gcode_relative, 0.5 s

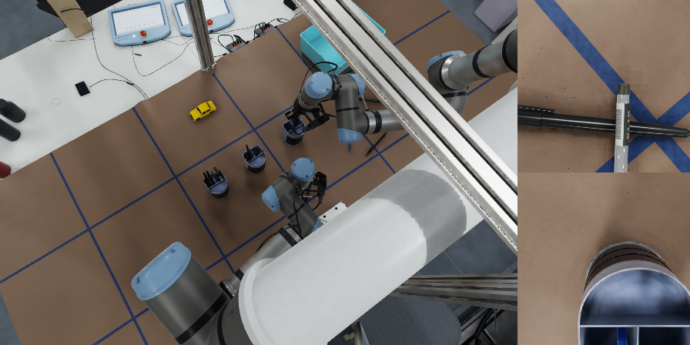R 494 -144 162, 22 1 -98, 4 100 2, 7. L 256 22 47, -1 0 -100, -74 68 1, 32. Camera 61 329 1361, 25 -17 -95, -56 -83 0

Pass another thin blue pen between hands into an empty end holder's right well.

T1 G91 G1 X-3.0 Y-0.1 Z-21.1 A0.0 B0.0 C0.0 S0.5
T2 G91 G1 X-2.1 Y-2.1 Z-20.5 A0.1 B0.0 C-0.2 S30.4
